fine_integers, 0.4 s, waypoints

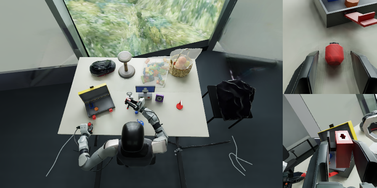R 341 64 179, 52 83 20, 80 -39 -46, 28. L 204 385 22, 87 4 -48, 5 -100 1, 40. Camera -144 -41 1193, 47 1 -88, 1 -100 0
34140,6419,17882,-14622,-3935,-13542,2809,20384,38515,2165,-26916,-801,-15866,4030

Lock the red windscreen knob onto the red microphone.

34149,6404,17878,-14625,-3939,-13538,0,20372,38480,1853,-26957,-585,-15626,3964
